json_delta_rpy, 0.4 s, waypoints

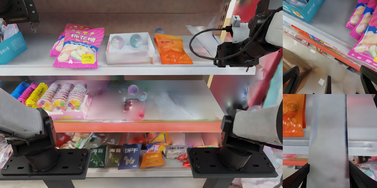R 261 -283 352, 76 4 -64, 4 -100 -2, 54. L 215 338 465, 53 30 -79, 50 -87 0, 97. Camera -249 2 598, 80 -2 -60, -1 -100 1

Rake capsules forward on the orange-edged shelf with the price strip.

{"right": {"position": {"x": -21.2, "y": 52.5, "z": 42.2}, "rotation": {"roll": -6.4, "pitch": -7.3, "yaw": 21.7}, "grip": 0.14}, "left": {"position": {"x": -0.2, "y": 0.1, "z": -0.1}, "grip": 1.00}}
